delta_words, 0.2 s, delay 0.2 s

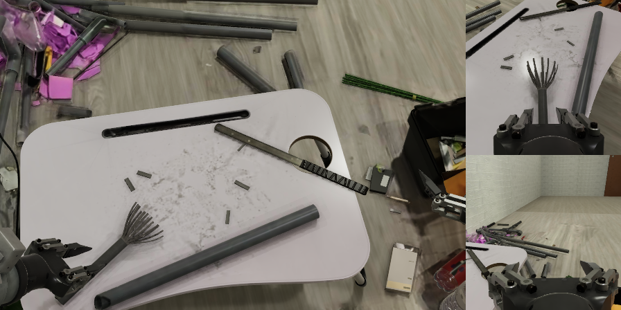R 345 852 463, -38 26 88, 92 -1 40, 97. L -223 918 321, 44 79 43, 70 1 -72, 36. Camera 981, 0 87 49, 100 0 0

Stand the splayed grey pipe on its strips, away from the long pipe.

L left 6 down 3 near 3 ccw 1 close 1
